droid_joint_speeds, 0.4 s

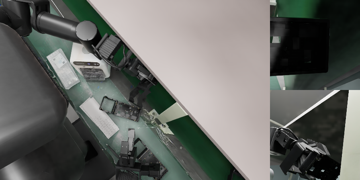R joints 47 -30 13 -109 -80 11 66, 171 -113 228, 57 69 44, 41 22 -88, 100. L joints -27 50 -58 -118 131 16 27, 370 -15 236, 30 -82 -49, 8 -49 87, 78. Camera 191 -128 841, 17 21 -96, 78 -63 0

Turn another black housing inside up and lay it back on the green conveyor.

[-0.04, 0.05, 0.05, -0.13, -0.23, 0.17, -0.30, 0.06, 0.09, 0.08, 0.13, 0.01, -0.27, 0.43, -0.75, 0.57]
